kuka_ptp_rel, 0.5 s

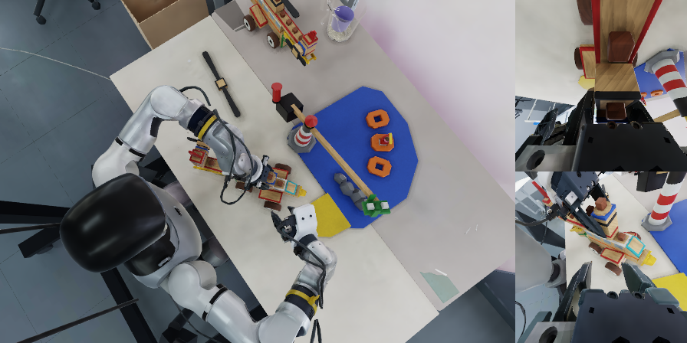R joints -111 -91 133 -5 85 0 59, 246 -143 147, 7 80 -59, 90 -31 -31, 43. L joints -106 34 -86 -2 50 -47 -32, 275 -54 129, 29 -39 -87, 82 58 1, 32. Camera 177 -135 900, 11 15 -98, 78 -63 0

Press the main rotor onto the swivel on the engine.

R: GRIP(44.0)
L: PTP_REL {A1 -0.04, A2 0.16, A3 0.37, A4 0.50, A5 -0.01, A6 -0.38, A7 0.72}
L: GRIP(43.8)
